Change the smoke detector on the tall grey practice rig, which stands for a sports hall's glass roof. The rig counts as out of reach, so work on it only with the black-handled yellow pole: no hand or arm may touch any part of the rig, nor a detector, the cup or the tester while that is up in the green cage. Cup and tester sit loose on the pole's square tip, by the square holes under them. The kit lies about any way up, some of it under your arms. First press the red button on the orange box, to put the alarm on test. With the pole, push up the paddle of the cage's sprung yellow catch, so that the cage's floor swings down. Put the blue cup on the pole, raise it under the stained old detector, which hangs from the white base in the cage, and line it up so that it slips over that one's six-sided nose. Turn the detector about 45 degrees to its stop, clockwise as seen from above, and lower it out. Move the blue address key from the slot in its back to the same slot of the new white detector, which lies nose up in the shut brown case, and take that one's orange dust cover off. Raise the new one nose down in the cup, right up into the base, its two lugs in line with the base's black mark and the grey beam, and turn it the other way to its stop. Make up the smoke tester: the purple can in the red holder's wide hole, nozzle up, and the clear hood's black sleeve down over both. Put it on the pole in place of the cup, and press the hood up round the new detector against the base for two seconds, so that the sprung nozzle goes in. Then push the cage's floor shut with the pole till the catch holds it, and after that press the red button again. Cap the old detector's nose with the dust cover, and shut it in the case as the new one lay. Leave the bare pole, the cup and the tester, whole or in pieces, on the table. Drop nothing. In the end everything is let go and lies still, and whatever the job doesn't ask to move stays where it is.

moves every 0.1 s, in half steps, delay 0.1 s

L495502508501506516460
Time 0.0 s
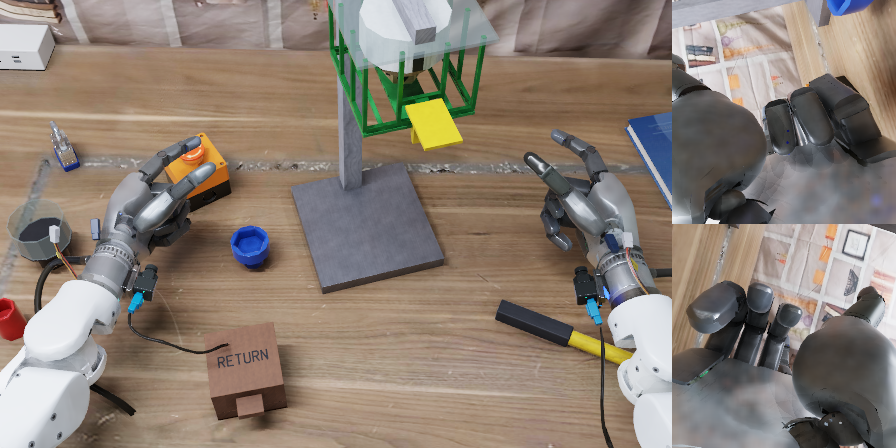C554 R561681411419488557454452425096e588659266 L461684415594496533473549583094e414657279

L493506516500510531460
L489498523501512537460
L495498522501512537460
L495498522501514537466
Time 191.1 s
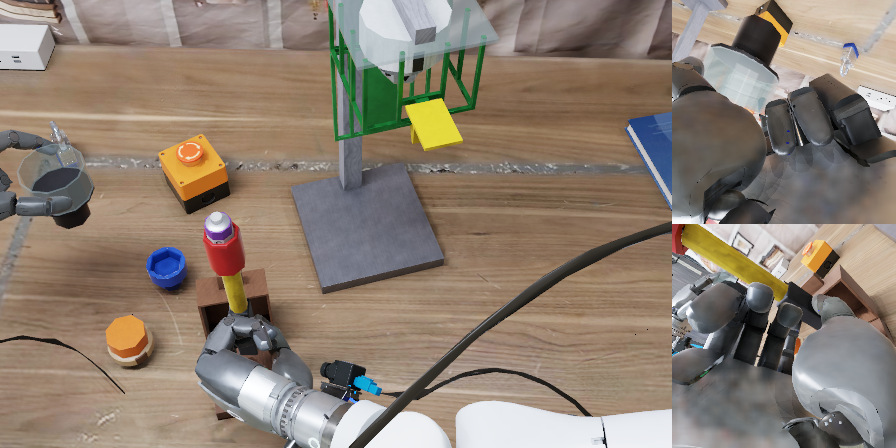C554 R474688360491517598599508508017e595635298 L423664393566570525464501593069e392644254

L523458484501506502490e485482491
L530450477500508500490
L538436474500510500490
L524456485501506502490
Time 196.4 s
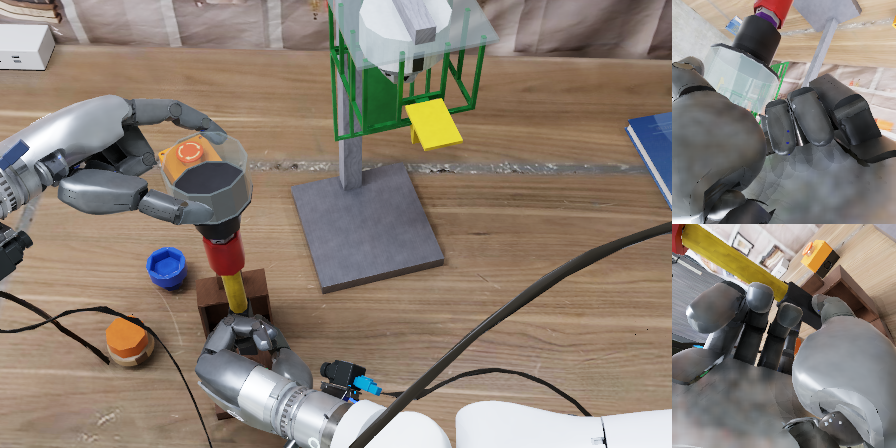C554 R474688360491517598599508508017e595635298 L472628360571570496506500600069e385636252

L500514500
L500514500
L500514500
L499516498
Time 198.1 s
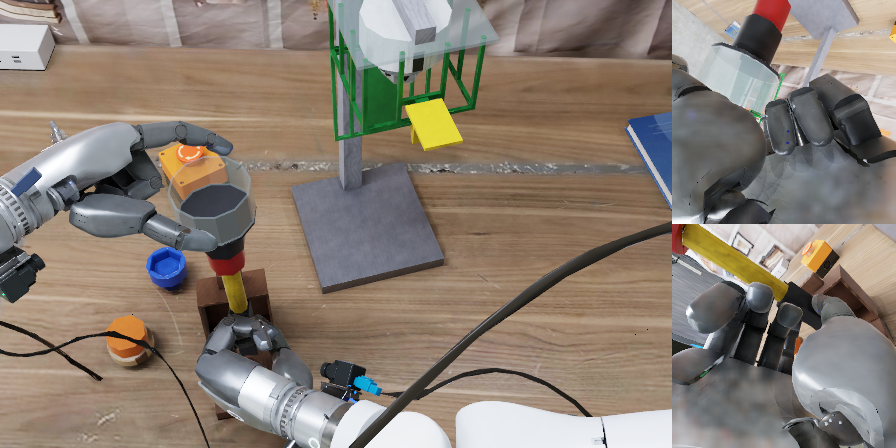C554 R474689360491517598599508508017e595635298 L472635360572569496506501600089e386637250

L457458503
L464466506
L463464509
L455454504
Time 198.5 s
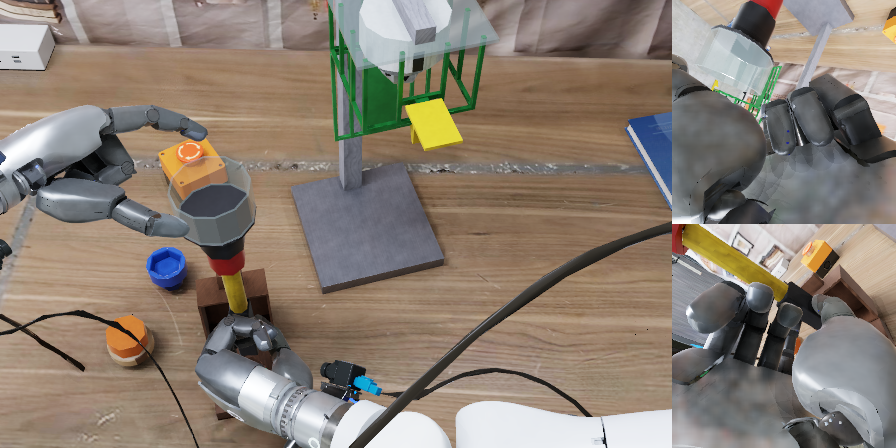C554 R474689360491517598599508508017e595635297 L466630360572569495506501600089e386636250

L465464508
R526508512 L484484505
R553516526
R562520532
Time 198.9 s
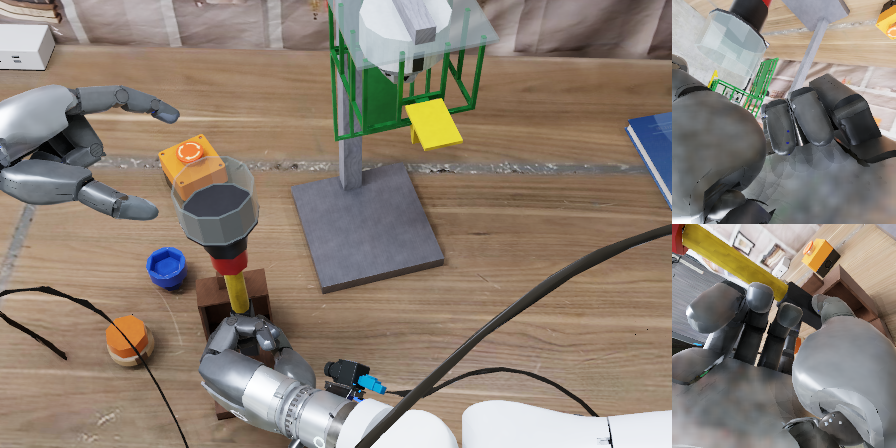C554 R476689361490517598599509509017e597634297 L461625361572569495506501600089e385635250

R562522532 L504496507500500496500
R562520532 L508494516500500488500
R562520532 L507496519501500486500
R562520532 L506498517499498487500
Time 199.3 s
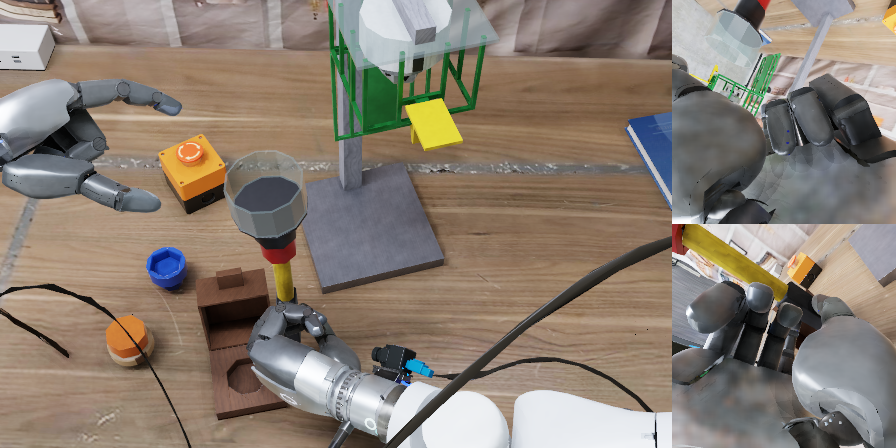C554 R488693367490517598599509508017e603631293 L462624363575566496506500600089e386636251

R563518534 L507496519501498486500
R560518533 L508494516499500487500
R547510527 L510496520499500484500
R535504523 L511494526500498481500
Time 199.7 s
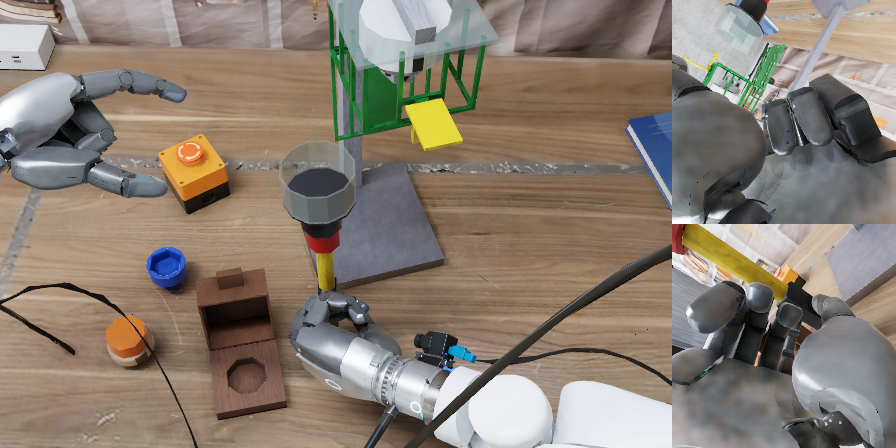C554 R498697372490517598599508508017e607629291 L464623366581558496505500600089e388639253

R531500523 L511494526499498479500
R530500526 L511494526499500479500
R531498528 L512494528499500479500
R531496528 L512494528499498479500
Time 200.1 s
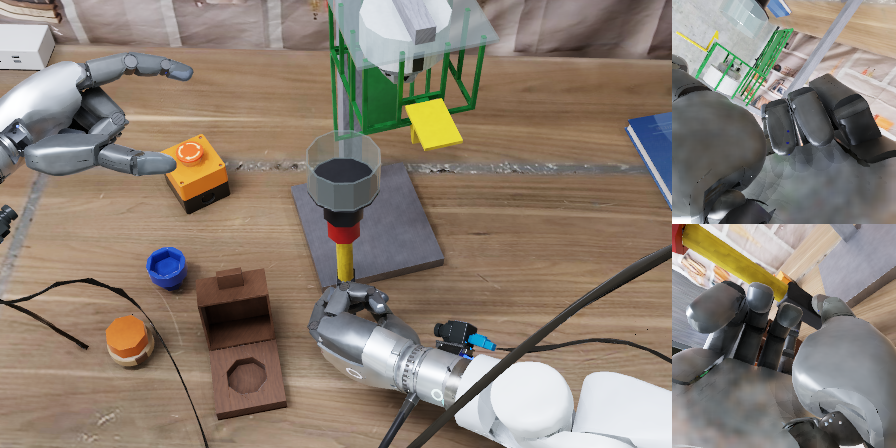C554 R504697376490518598599508508017e608628290 L466622371589546497504500600089e391644257

R530494529 L512494528499498479500
R530492529 L512494528499500479500
R528492530 L512494528499500479500
R529492532 L512492528499498479500
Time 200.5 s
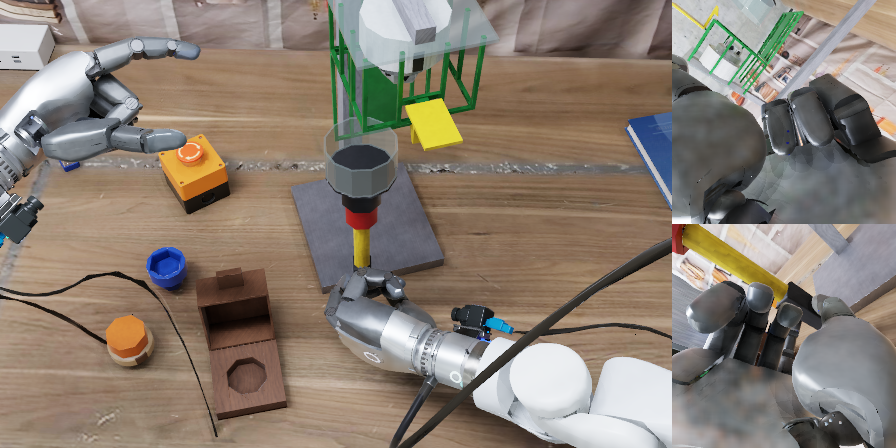C554 R508697380490518598599508508017e609627290 L468621376594534497503500600089e395648260

R528492530 L509496515500500488500
R530490529 L505498504
R530490529
R528488530
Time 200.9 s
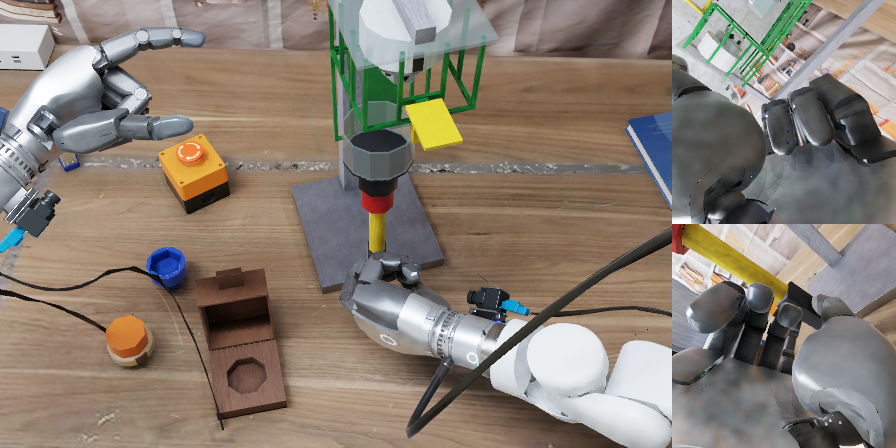C554 R513696385490518598599508508017e610625290 L469620379597526498503500600089e399651263

R521480522
R514474515
R508476509
R504480507
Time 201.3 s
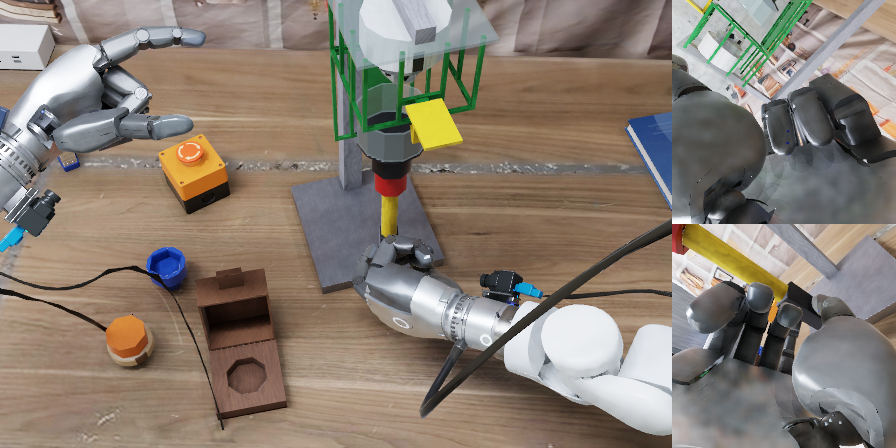C554 R516693388491517598599508508017e611623290 L469620379597526497503500600089e399651263

R506482506
R506480506
R507480507
R504484507e505500492
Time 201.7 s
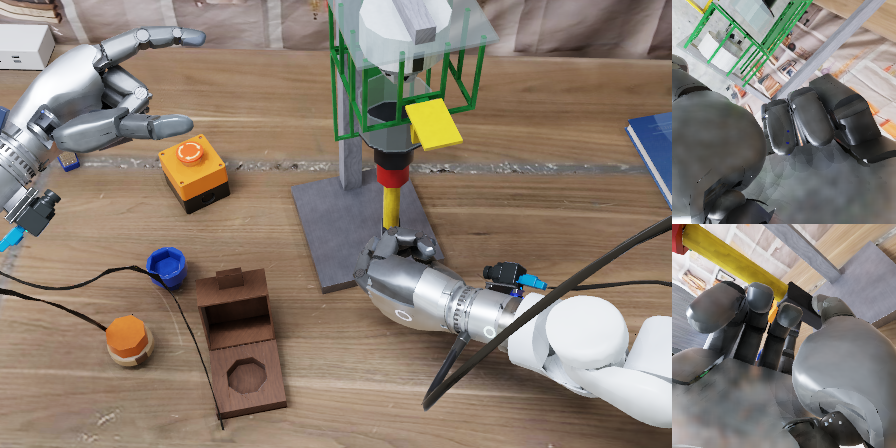C554 R517690389491517598599508508017e612621289 L469620379597526497503500600089e399651263

R503490505e503504493
R504496502
hold
hold
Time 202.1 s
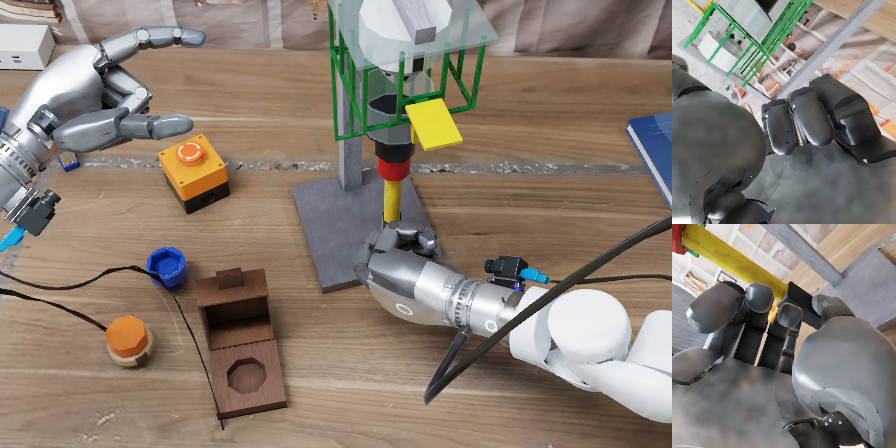C554 R517688389491517598599508508017e613621289 L469620379597526497503500600089e399651263

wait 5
R501484502
R504470502
R502454503
R502452503
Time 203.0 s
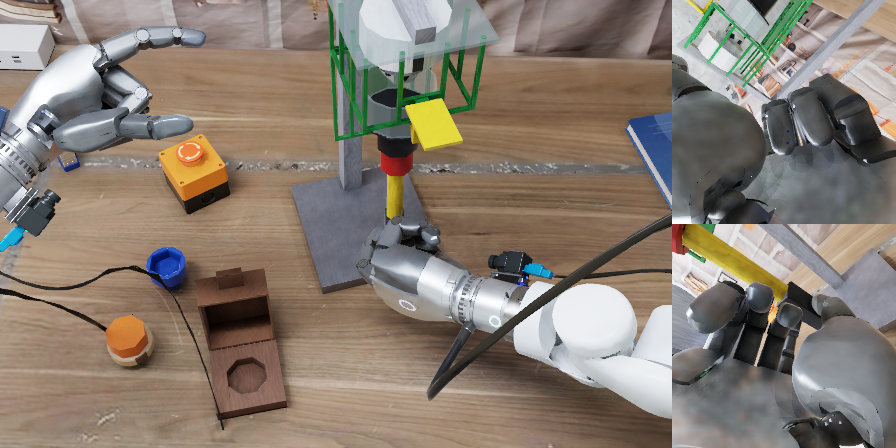C554 R518685389491518598599508508017e614620288 L469620379597526497503500600089e399651263

R499450503
R500452504
R500460504
R500470504
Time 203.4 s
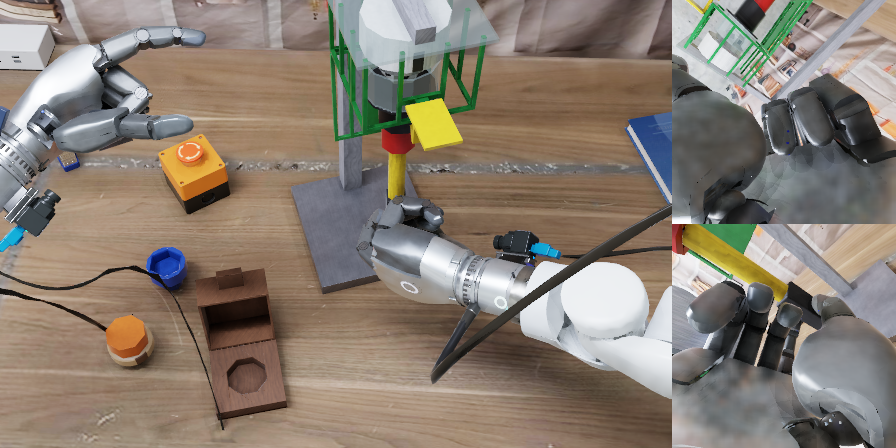C554 R518677389491518598599508508017e616616287 L469620379597526497503500600089e399651263

R501480502
R500482500
R501488502
R499490503
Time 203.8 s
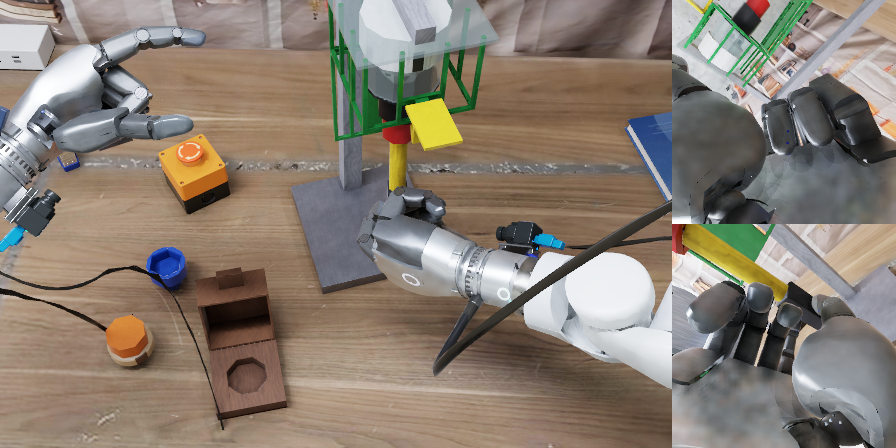C554 R518674389491518598599508508017e617614287 L469620379597526497503500600089e399651263

R499494503
R499494503
R500494504
R500494504
R499494503
R499496503
R499496503
R499496503
R499496503
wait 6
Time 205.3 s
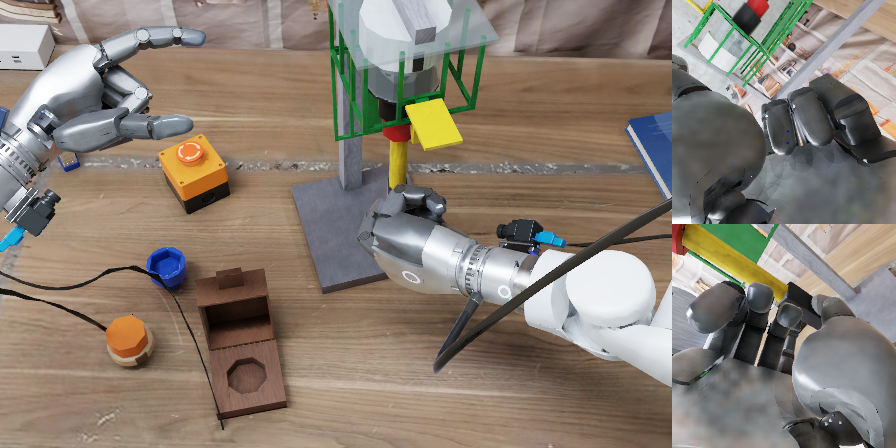C554 R518673389491518598599508508017e617614287 L469620379597526497503500600089e399651263

hold
hold
hold
hold
